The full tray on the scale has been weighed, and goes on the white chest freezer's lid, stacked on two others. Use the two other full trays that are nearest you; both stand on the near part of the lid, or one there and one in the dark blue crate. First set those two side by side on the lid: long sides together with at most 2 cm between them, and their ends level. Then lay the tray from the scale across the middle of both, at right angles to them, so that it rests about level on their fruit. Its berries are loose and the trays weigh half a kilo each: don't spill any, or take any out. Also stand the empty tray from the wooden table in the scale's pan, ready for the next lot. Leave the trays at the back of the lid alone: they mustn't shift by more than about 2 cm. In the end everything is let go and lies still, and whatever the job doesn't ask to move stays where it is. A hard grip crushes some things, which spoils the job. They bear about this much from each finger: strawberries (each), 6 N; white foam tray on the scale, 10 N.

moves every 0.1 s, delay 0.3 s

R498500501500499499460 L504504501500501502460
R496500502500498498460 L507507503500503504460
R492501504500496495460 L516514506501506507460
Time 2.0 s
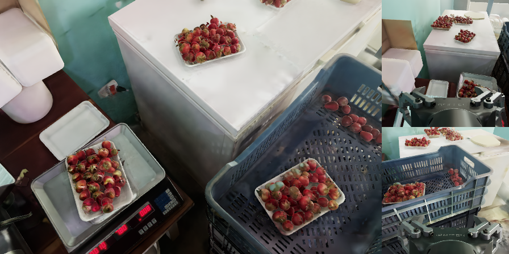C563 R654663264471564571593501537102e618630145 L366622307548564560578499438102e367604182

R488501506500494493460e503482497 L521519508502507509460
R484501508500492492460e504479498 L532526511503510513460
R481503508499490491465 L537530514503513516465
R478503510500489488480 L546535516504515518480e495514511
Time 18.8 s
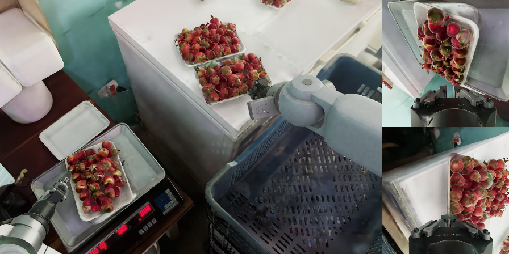C563 R547689378486576563476435572003e614602268 L420692318502555583425556464013e363611195

R499501502500501499498
R498503503
R496505504
R496509505498500500498
R496512506e488498509
R496513506498501499498e486497510
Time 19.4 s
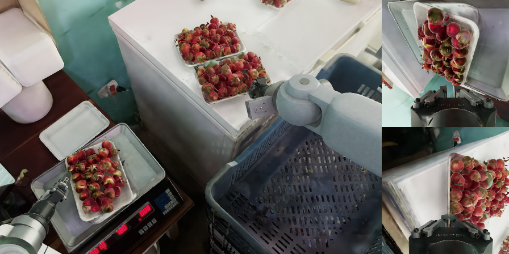C563 R546689379487576563476435572003e612602269 L420692318502555583425556464013e363611195

R498510506
R498509503498500499498
R500509500
R501509498
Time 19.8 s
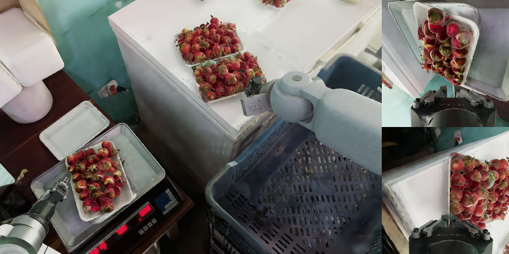C563 R544693382487577563476436573003e609602272 L420692318502555583425556464013e363611195

R501509497
R500508496e497497502
R500507496e497497502
R500505496
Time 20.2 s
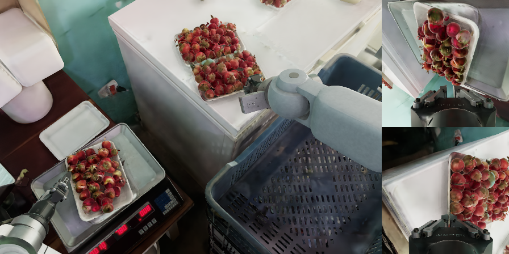C563 R544693384487577562475437573003e607602273 L420692318502555583425556464013e363611195

R500505496
R500505496
R500504497
R500504497
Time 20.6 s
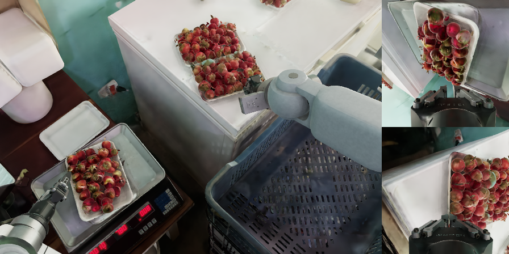C563 R544694384487578562475437574003e606601273 L420692318502555583425556464013e363611195

R500504498
R500503498
R500502499
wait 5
R500500500499500500514
R500500500500500500509
R500498501501501500506
R500497501
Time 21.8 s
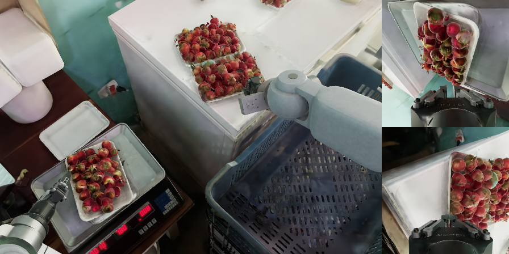C563 R544695383487578561475438574004e606601274 L420692318502555583425556464013e363611195

R500494500
R500492499e500490499
R501488497e502487497
R502485496
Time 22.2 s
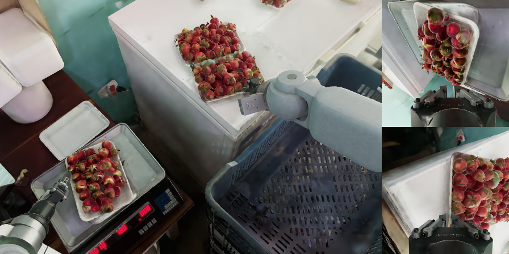C563 R544695383488578561475438575011e606601274 L420692318502555583425556464013e363611195

R501482491500499500500
R500482487499498500500
R492482483500495499500
R485483479500493498500
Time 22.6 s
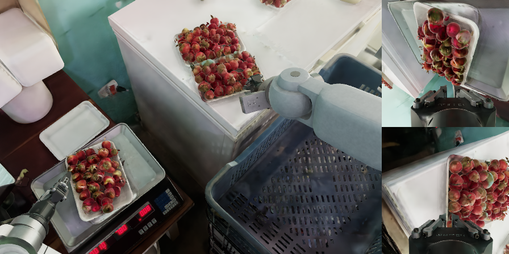C563 R544691381487578561475438574011e607597272 L420692318502555583425556464013e363611195

R476487474500489497500
R471490472501486496500
R463496468501483495500
R457500465501480495500
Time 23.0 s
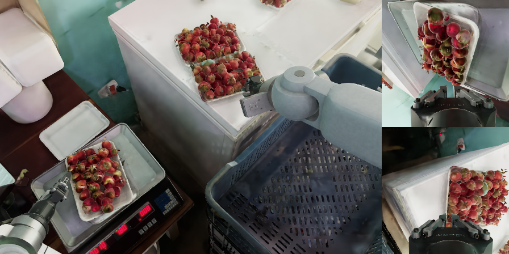C563 R540684375484579560468439572011e609592270 L420692318502555583425556464013e363611195

R453504463502478495500
R454506463503478494500
R453510461503478495500
R452511461504477496500
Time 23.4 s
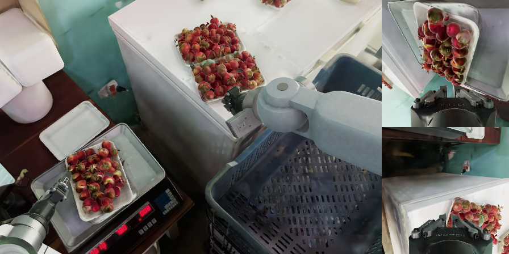C563 R523682364474579556447440560011e607588270 L420692318502555583425556464013e363611195

R455514461504478496500
R455515461505478496500
R456517460506477497500
R457520458505477498500e483511512
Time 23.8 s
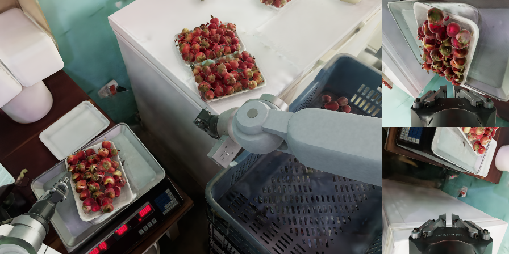C563 R503685350462578550427441536011e602586274 L420692318502555583425556464013e363611195

R459521457505478498500e483515512
R459519457506479498500
R463517460506480499500
R468517463506482499500
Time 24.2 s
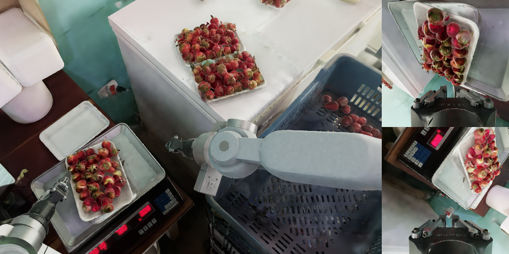C563 R484691336450576543418443505011e594587278 L420692318502555583425556464013e363611195

R477514471505486499500e490518507
R480511474504489499500e495521505
R486507482502493500500
R489504486501494500500
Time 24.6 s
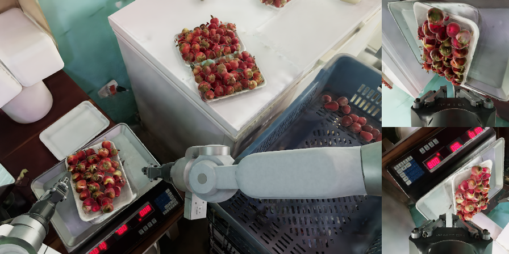C563 R468696322441573535419446476011e586591283 L420692318502555583425556464013e363611195

R494501494501497500500
R498501498e503508500
Re505509500
hold
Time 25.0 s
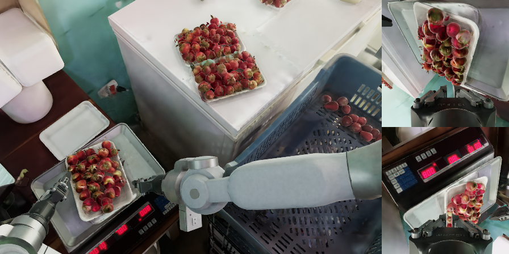C563 R462699316438572531422447466011e584596284 L420692318502555583425556464013e363611195

hold
hold
hold
R499503500 L499503500
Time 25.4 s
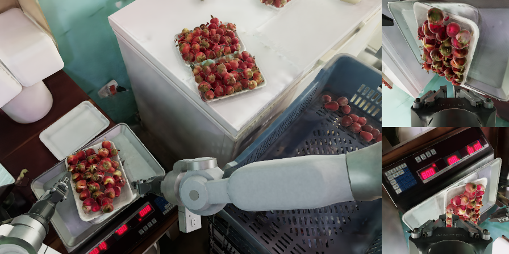C563 R462699315438572531422448466011e585598284 L420692318502555583425556464013e363611195

R498506500 L498507500
R495512500500501500500 L495515501500501500500e501509499
R494518500e495522503 L493521502e501511500
R493522499499502500500e494525503 L489525502500500500500
R491521500 L490526503
R491517502 L491523505500501500500
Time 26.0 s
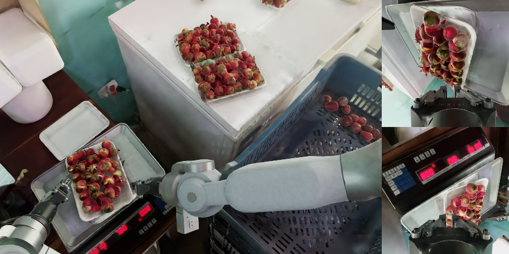C563 R460702315438572531422448466011e583600285 L420696318503555583425556466013e363612196

R493515502 L493519506
R494512503 L494516506
R494511504 L494517505e500510508
R494509504 L494518503497499501500e501512504
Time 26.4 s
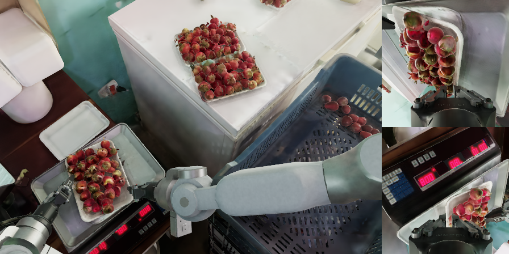C563 R457709315438572532422447468011e580608286 L418704320505553584425558468013e362615201

R494508502 L494519501496499501500
R495505501 L495519497496499501500
R496504500 L495519494496499501500
R497502500 L496518491495500501500e502507495
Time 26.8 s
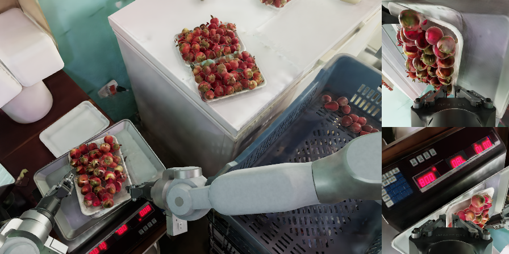C563 R455713317439572532421447468011e577611287 L418705326505551586425559470013e361618205

R498501499 L496517490495500500500e502506492
L495516489495499500500
L495516489495499500500
L495516489495499500500
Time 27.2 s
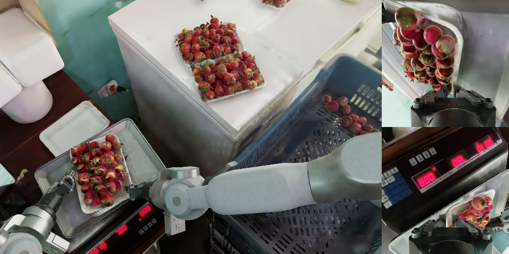C563 R454714317439572532421447468011e576612287 L418705328505551586424558470012e361619207

L495516489495499501500
L495516489495499501500
L495516489495499500500
L495516489495499500500
L495516489495499500500
L495516489496499501500
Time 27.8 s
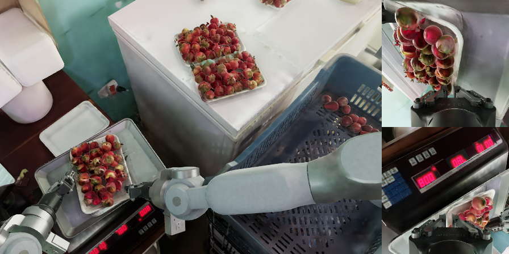C563 R454714317439572532421447468011e576612287 L418706328505551586424558470012e362620206

L495516489496499501500
L495516489495499500500
L495516489495499500500
L495516489495499501500
